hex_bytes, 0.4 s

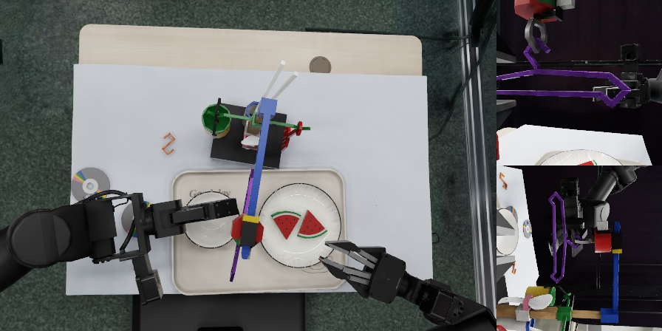R 201 685 -116, -92 0 39, 39 0 92, 21. L 19 656 -32, 98 3 17, -3 100 -1, 38. Camera 867, 8 100 6, 100 -8 0

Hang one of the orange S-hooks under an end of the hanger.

800800800800800800CC380880670E800800800A23
